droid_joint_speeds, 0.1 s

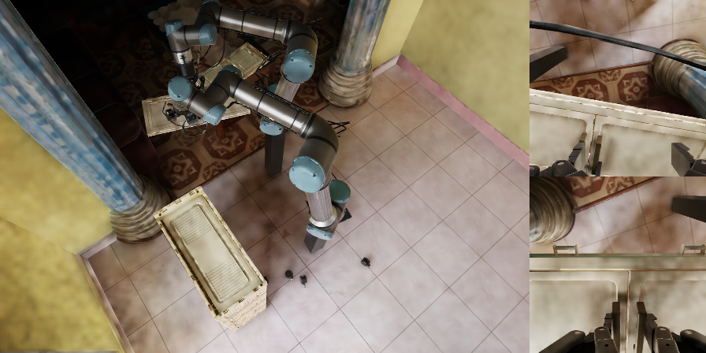R joints 55 -103 96 -71 -67 -119, 413 -298 983, 6 42 -91, -99 14 -1, 37. L joints 39 -75 64 -98 -105 34, 475 -181 1050, 0 -41 -91, 100 4 -2, 88. Camera 540 727 2162, -19 -41 -89, -91 42 0

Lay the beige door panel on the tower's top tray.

[0.00, 0.00, 0.00, 0.00, 0.00, 0.00, 1.00, -0.04, 0.01, 0.00, 0.01, -0.01, 0.02, 0.00]
